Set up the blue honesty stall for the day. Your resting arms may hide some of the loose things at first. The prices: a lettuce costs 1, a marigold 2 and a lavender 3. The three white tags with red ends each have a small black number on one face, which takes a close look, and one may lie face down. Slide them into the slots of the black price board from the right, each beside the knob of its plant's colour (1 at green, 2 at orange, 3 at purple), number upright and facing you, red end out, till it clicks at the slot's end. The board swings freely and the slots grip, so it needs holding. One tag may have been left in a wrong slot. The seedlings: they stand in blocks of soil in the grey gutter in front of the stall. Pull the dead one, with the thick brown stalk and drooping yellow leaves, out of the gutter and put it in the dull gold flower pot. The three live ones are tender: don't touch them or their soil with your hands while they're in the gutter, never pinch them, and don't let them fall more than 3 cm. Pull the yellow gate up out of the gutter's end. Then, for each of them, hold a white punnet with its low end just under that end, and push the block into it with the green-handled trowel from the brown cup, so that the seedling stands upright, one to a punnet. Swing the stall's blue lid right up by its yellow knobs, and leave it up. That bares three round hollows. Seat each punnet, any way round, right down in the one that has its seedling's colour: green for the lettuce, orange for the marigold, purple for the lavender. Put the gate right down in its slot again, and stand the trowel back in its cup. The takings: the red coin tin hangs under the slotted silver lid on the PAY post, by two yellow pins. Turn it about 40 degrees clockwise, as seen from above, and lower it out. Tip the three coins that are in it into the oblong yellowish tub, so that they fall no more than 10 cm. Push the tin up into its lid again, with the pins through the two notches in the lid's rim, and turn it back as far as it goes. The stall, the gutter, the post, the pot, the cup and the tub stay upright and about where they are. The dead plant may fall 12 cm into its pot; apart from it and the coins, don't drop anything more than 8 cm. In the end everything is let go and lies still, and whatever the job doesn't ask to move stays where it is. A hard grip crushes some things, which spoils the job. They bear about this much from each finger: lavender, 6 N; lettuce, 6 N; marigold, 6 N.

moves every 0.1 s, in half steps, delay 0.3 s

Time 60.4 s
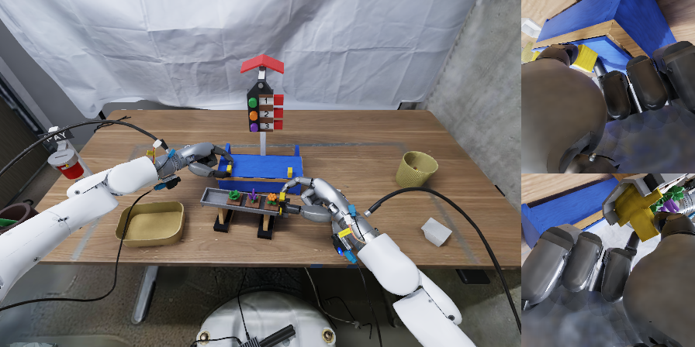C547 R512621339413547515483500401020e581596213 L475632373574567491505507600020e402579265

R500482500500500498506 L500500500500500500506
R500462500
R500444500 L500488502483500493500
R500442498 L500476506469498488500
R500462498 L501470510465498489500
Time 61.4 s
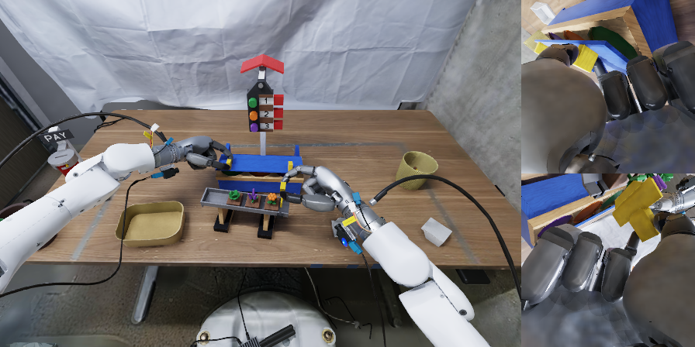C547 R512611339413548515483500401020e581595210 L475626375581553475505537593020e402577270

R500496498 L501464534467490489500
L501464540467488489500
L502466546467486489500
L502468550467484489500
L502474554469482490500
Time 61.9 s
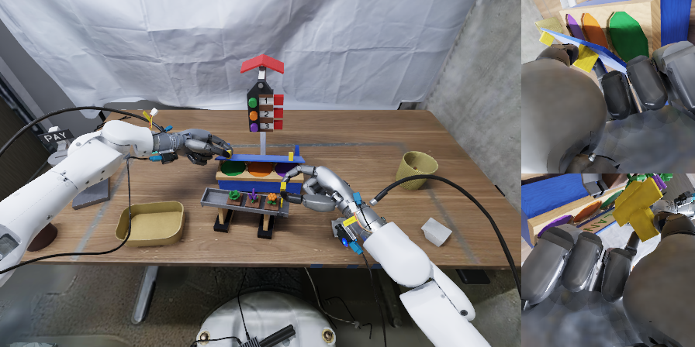C547 R512611339413548515483500401020e581595210 L475619379588533466505565576020e405574278

L502478556469480492500
L503484560467480492500
L503490560467480492500
L503498562469478494500
L503504562470478496500
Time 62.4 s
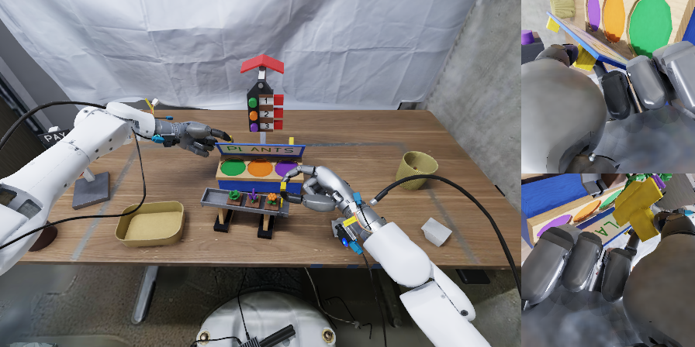C547 R512611339413548515483500401020e581595210 L476614389595513471504585552020e411569289

L503512562470476496500
L503516564470476498500
L501514542482484501540
L500508520494492504539
L498500504500498502522
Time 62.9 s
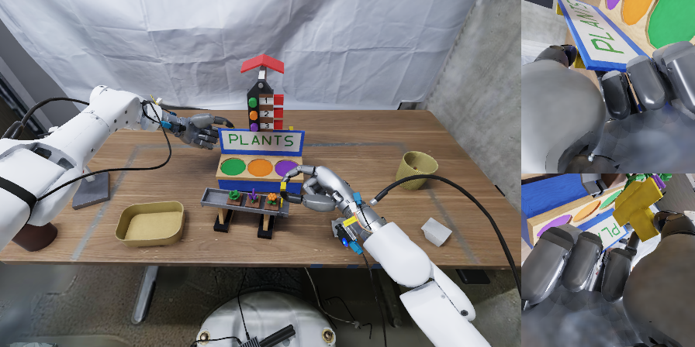C547 R512611339413548515483500401020e581595210 L477614402599500487504596526022e421561302

hold
hold
hold
hold
L493500487512494497500
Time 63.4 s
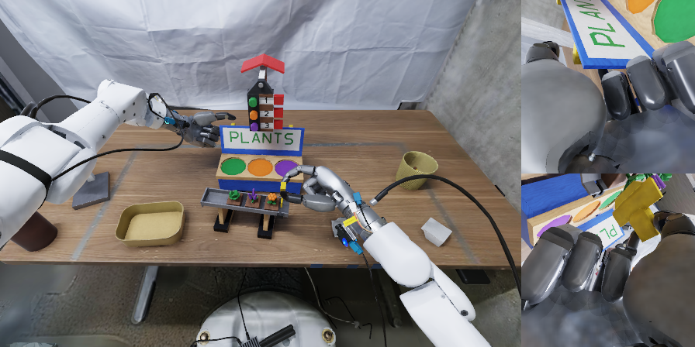C547 R512611339413548515483500401020e581595210 L477615404599502490501597524056e424560303

L490500471526488494500
L487512459524490494500
L491516463516494497500
L494516478510496497500
L493520485506498498500
L493524492
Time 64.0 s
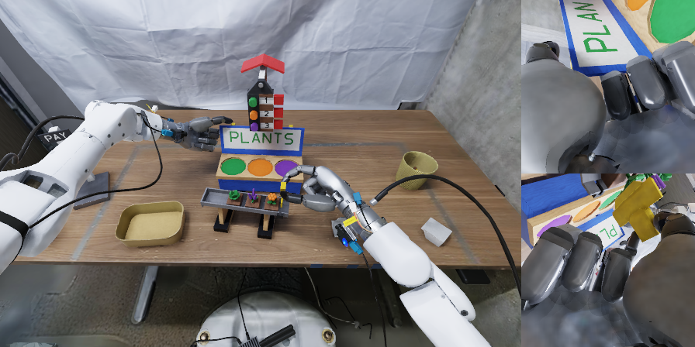C547 R512611339413548515483500401020e581595210 L475616400600500497501593538056e417571292

L496516502
L499512516
L504510522
L503506518
L503504514
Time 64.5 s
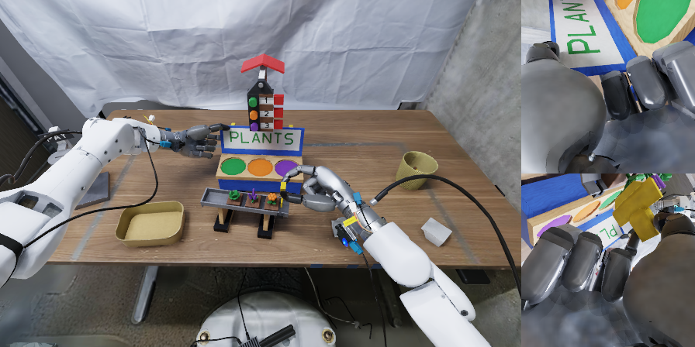C547 R512611339413548515483500401020e581595210 L473620399600498498502592540056e416574289

L503504514
L503506516
L503506516
L503504514
L501504514
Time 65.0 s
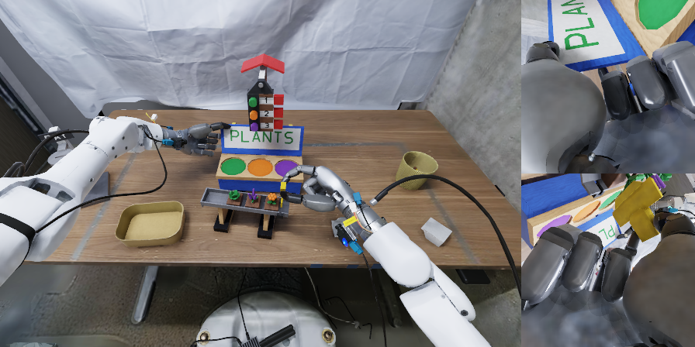C547 R512611339413548515483500401020e581595210 L473621403600498498502592540056e419571293

L503502510
L502502504
L504500500
hold
hold
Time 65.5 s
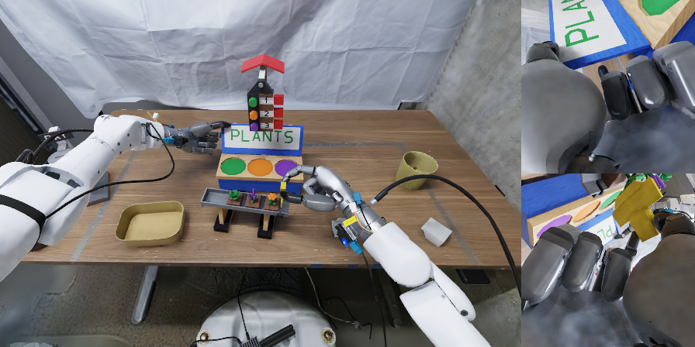C547 R512611339413548515483500401020e581595210 L473622406600498499502592540056e422569297

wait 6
R511498513497500490490 L471496494
R520496527496500480490 L443494484
R527488536498500476490 L420494482
R518486527501500484490 L445498488
R518492527501500484490 L452486482504492506487
